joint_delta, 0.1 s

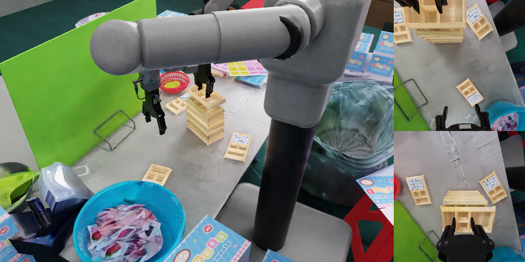R joints 92 26 -117 -104 -65 -63 25, 322 -61 177, 0 1 -100, -91 42 1, 35. L joints -93 46 119 -107 -13 32 -59, 362 174 180, 0 0 -100, -91 41 0, 70. Camera -169 837 849, 39 -67 -64, -87 -50 -1

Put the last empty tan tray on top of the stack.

R515491486504499510484488 L499504501499501499500501
